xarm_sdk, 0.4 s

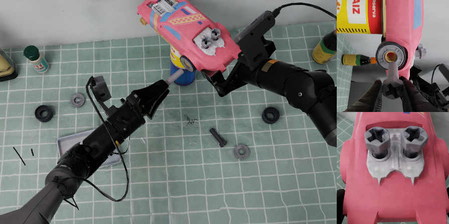R 431 -100 250, 60 46 -65, 61 -79 0, 92. L 384 36 232, 61 -79 0, 1 1 100, 18. Camera 91 49 953, 32 -3 -95, -10 -100 0
right.set_servo_cartesian([431.4, -100.3, 249.9, 179.9, -49.3, 37.6])
right.set_gripper_position(787)
left.set_servo_cartesian([384.1, 35.8, 231.8, 90.1, 0.9, 37.7])
left.set_gripper_position(153)

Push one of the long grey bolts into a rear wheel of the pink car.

right.set_servo_cartesian([431.4, -100.2, 249.9, 179.9, -49.3, 37.7])
right.set_gripper_position(694)
left.set_servo_cartesian([392.0, 30.7, 229.6, 90.2, 0.9, 37.5])
left.set_gripper_position(38)
